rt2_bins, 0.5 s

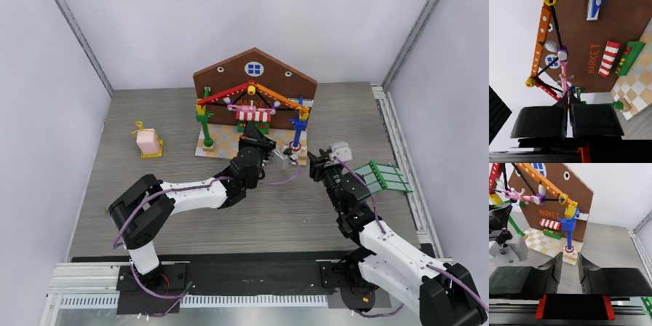R 312 -193 198, 97 25 0, 25 -97 1, 30. L 387 -2 242, 97 -26 -3, -2 3 -100, 0. Camera -162 7 966, 50 1 -87, -1 -100 -2

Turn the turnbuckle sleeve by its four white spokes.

0 128 128 128 128 128 128 166 129 128 128 127 128 127 255
